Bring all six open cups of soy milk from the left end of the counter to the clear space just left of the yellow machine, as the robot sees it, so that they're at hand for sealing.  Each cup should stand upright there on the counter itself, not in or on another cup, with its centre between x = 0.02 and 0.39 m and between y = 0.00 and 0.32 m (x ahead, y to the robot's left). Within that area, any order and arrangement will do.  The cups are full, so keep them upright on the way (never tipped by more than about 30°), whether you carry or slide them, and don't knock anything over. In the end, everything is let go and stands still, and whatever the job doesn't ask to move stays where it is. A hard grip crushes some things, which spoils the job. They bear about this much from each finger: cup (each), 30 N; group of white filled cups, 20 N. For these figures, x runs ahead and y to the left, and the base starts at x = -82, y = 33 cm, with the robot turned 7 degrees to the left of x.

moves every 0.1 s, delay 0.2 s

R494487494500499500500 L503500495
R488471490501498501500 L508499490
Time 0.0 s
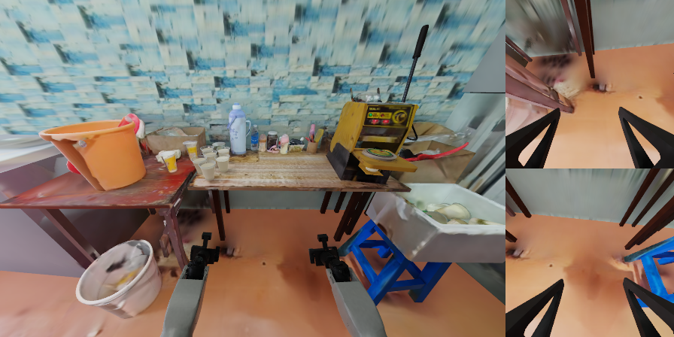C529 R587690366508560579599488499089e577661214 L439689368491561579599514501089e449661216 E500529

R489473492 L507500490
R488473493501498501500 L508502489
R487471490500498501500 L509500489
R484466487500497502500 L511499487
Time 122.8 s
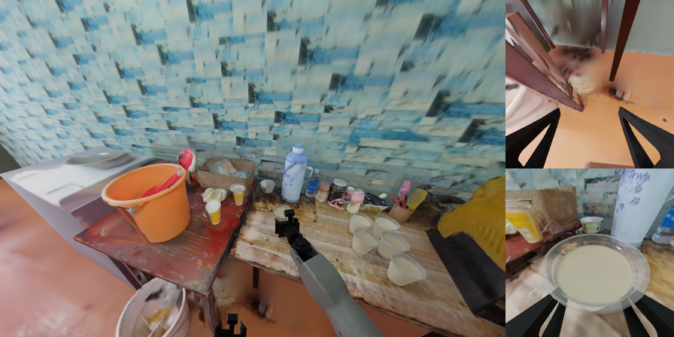C529 R540650381485525596599500515069e589656230 L474743307491561579599514501089e459653173 E500529

R518494481502501500500
R521492478502501501500
R525490474503502501500
R519493481
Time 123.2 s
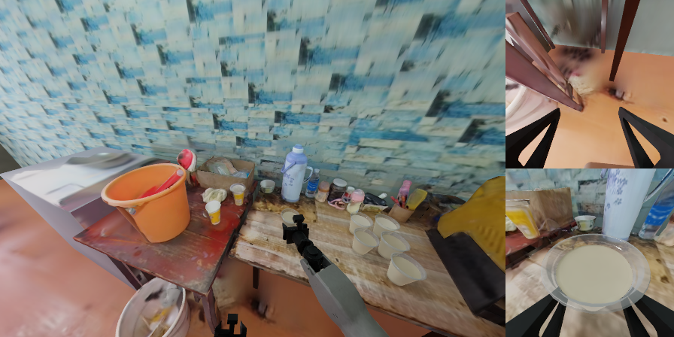C529 R548650372487526596599500513069e594656221 L474743307491561579599514501089e459653173 E500529

R517493481502501500500
R521491478502501500500
R525489474503502500500
R519493481
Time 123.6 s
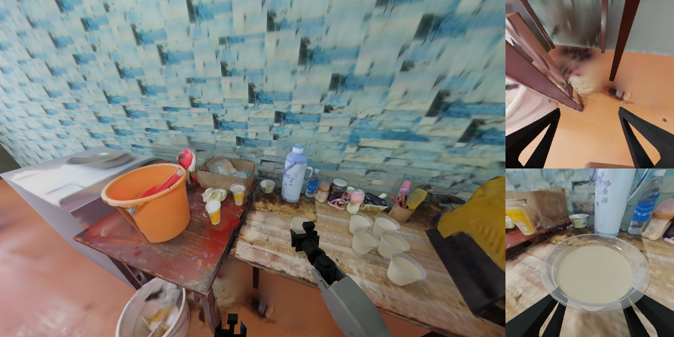C529 R556650363489526596599500511069e600655211 L474743307491561579599514501089e459653173 E500529

R517494481
R521491478502501501500
R526489475503502500500e510491468
R518493482e505494477
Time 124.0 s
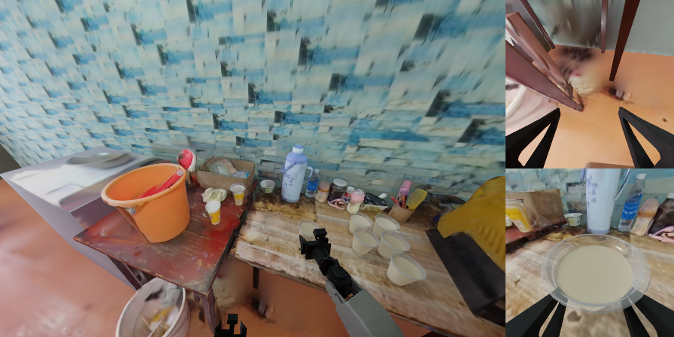C529 R565650355491525596600500509069e605653201 L474743307491561579599514501089e459653173 E500529

R515495481501501500500
R520491479
R528489475503501500500
R520493483
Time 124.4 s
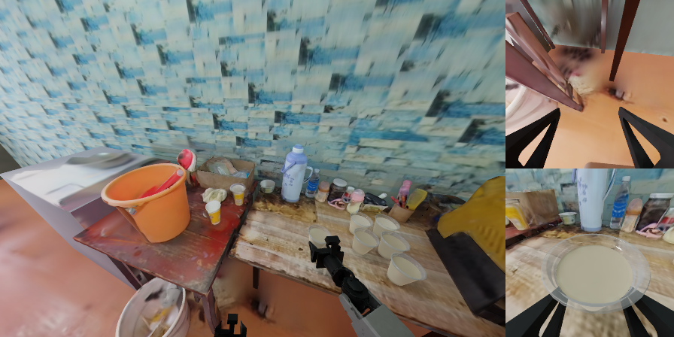C529 R573649347494526596600500507069e608650191 L474743307491561579599514501089e459653173 E500529

R516496482501500500500
R519492480502500501500
R528489476503502500500
R520494482
